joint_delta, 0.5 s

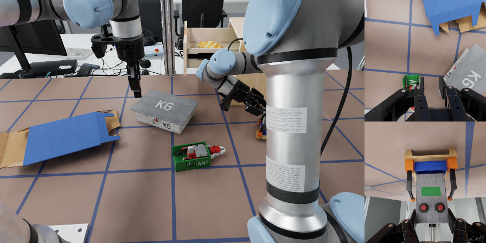R joints 98 -61 98 -81 -142 -36, 476 -387 126, -35 -83 -44, 92 -39 0, 55. L joints -107 -88 -101 -81 90 -113, 409 98 279, 0 0 -100, 100 9 0, 30. Camera -168 -14 644, 76 -4 -65, -5 -100 -1

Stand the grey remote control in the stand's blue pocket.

R501520508477496509460 L500500500500500500501
